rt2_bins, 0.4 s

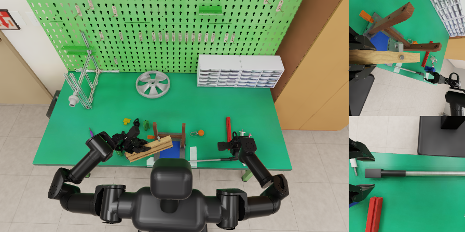R 413 -397 70, -3 1 -100, 100 8 -3, 48. L 372 155 268, 24 -72 -65, -92 -38 8, 28. Camera -151 -29 1428, 54 2 -84, 4 -100 0

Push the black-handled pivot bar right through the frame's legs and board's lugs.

0 128 128 128 128 128 128 141 137 94 135 134 125 92 220
